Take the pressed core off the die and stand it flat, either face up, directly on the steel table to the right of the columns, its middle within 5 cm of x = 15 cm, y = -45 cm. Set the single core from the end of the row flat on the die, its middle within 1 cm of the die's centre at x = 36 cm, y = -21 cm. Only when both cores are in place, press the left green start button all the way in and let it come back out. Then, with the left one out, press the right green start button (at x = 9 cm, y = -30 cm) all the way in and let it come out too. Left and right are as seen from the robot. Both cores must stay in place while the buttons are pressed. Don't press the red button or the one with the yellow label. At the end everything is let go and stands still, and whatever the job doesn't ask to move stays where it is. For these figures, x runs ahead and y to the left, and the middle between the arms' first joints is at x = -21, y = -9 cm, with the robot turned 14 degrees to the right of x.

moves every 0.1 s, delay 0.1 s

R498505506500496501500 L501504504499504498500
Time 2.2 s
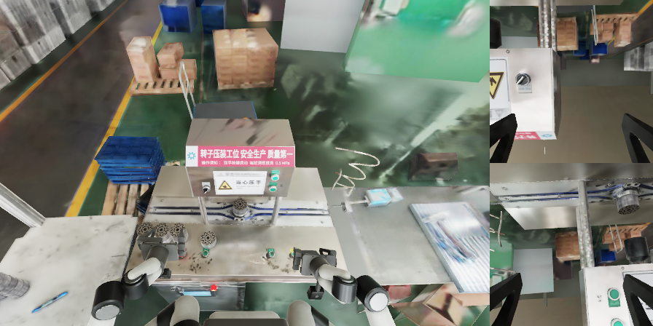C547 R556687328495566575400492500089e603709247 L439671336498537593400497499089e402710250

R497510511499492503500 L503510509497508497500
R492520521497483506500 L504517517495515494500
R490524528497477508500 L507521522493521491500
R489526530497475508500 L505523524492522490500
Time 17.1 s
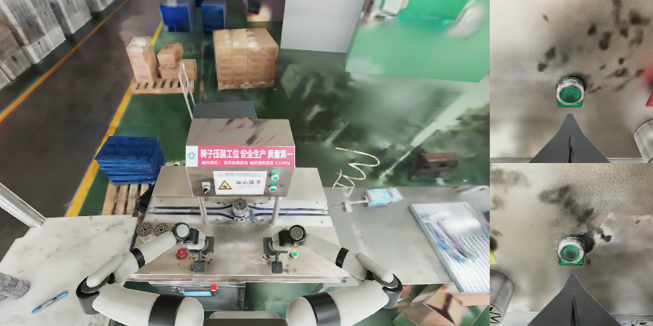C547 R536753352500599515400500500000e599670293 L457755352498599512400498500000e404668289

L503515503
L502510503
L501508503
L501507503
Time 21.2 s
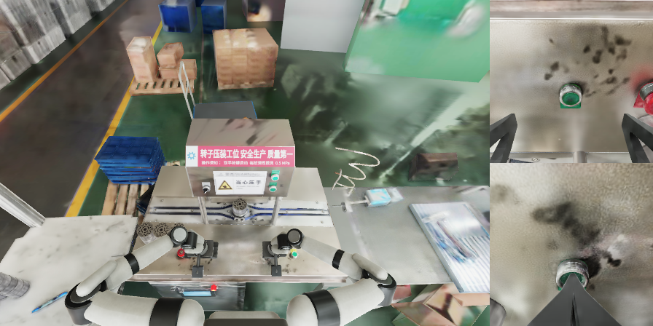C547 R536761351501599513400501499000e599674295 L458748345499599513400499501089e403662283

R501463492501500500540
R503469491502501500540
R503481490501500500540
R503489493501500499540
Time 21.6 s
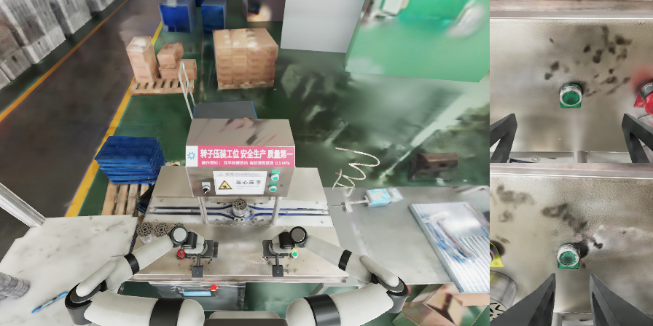C547 R535748347500599514400500499036e600666290 L458748345499599513400499501089e403662283

R502496496500500499540
R500499498500501500533
R500499501500501500516
R500499501500500500506
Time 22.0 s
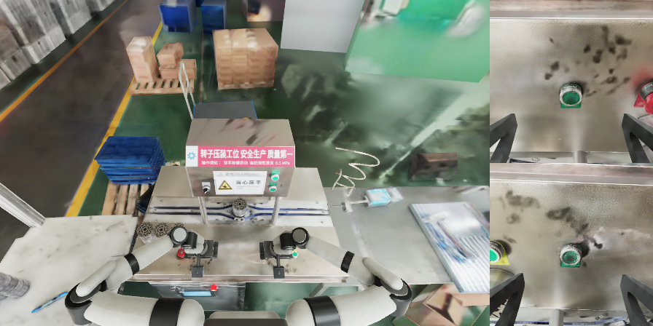C547 R535747345500599514400501499087e600665288 L458748345499599513400499501089e403662283

hold
hold
hold
hold
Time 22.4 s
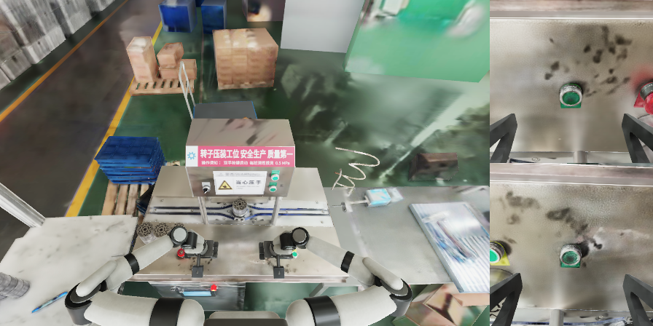C547 R535746345500599514400501499089e600664288 L458748345499599513400499501089e403662283

hold
hold
hold
hold
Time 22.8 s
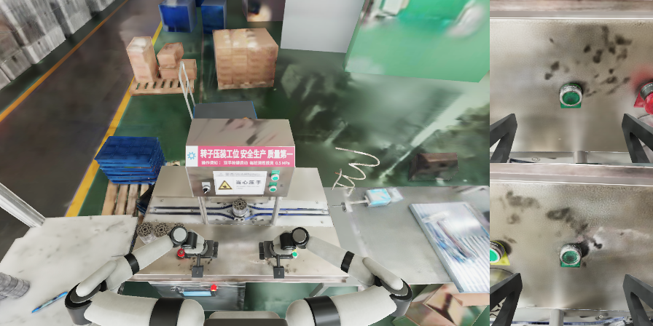C547 R535746345501599514400501499089e600664288 L458748345499599513400499501089e403662283

hold
hold
hold
hold
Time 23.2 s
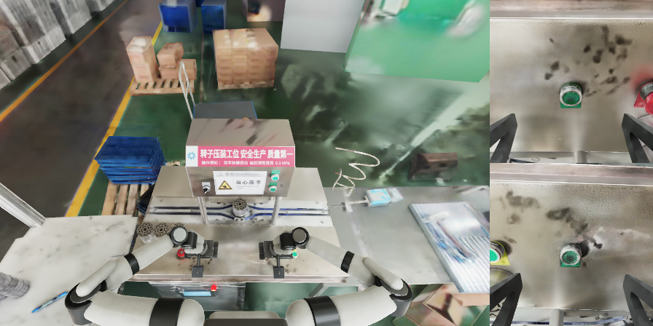C547 R535746345501599514400501499089e600664288 L458748345499599513400499501089e403662283

done
